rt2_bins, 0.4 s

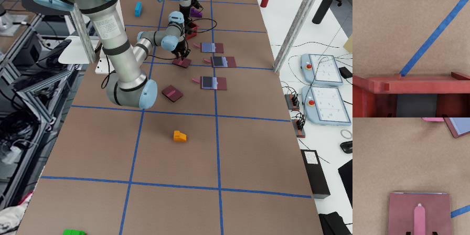R 381 -13 59, 8 20 -98, 92 -38 0, 31. L 393 340 38, 0 0 -100, 62 -79 0, 66. Camera 407 -1153 1001, -2 59 -81, 100 6 1

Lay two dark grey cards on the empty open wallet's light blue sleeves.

0 128 128 128 128 128 128 164 128 128 125 128 128 128 63
